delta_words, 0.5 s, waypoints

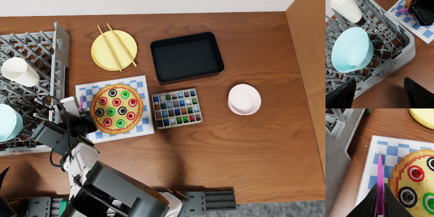R -275 645 162, -22 66 72, 95 -2 32, 7. L -427 511 -15, 5 67 74, 82 40 -42, 59. Camera 699, 2 96 27, 100 -2 0

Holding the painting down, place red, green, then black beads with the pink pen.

R right 7 down 28 near 8 tipnear 6 cw 1 tipright 1 close 2 L right 1 up 11 near 3 tipaway 2 cw 2 tipright 2 open 1
